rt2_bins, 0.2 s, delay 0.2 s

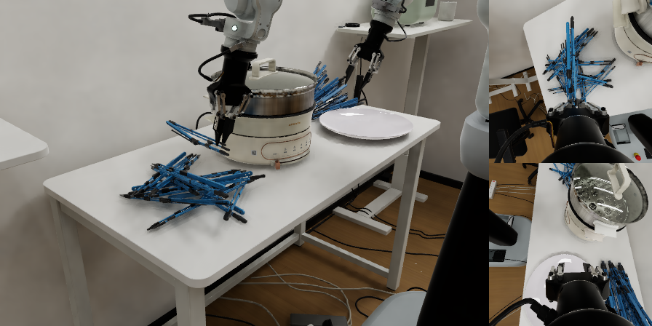R 489 -254 170, 20 33 -92, 98 -3 20, 52. L 459 354 164, 10 18 -98, -27 -94 -21, 12. Camera -132 948 483, 61 -69 -40, -75 -66 0

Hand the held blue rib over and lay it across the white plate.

0 122 144 148 131 129 130 114 128 111 161 127 129 97 255
